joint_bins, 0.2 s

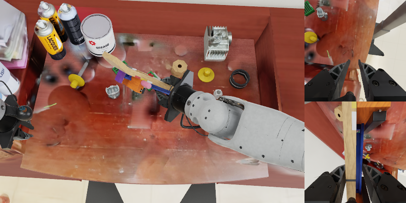R joints -126 54 119 -124 -91 -3 8, 460 -14 221, 58 58 -58, -81 37 -45, 31. L joints 100 60 -67 -109 -68 -7 -55, 311 358 181, 0 -17 -98, -99 -17 3, 28. Camera 103 -12 972, 38 2 -93, 6 -100 0

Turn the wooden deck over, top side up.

137 142 116 128 73 134 128 0 128 128 128 128 128 128 128 89
